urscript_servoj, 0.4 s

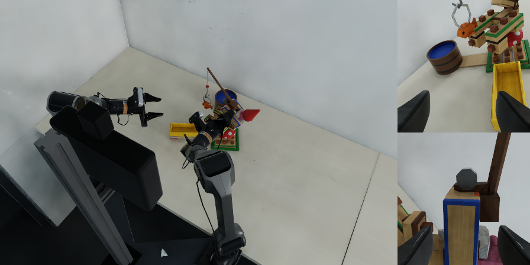R joints 55 108 -55 68 -68 -95, 398 -61 218, 99 -8 -6, 1 -53 85, 57. L joints 17 85 -25 73 -57 -13, 326 212 176, 72 -61 -32, -69 -62 -37, 57. Camera -346 -411 1176, 51 33 -79, 53 -85 -1
servoj([0.9600, 1.8913, -0.9578, 1.1805, -1.1840, -1.6558]) # right
rq_move(106) # right
servoj([0.3041, 1.4871, -0.4359, 1.2816, -0.9881, -0.2194]) # left
rq_move(106) # left

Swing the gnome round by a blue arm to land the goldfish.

servoj([0.9332, 1.9043, -0.9799, 1.1608, -1.1469, -1.6571]) # right
rq_move(105) # right
rq_move(105) # left
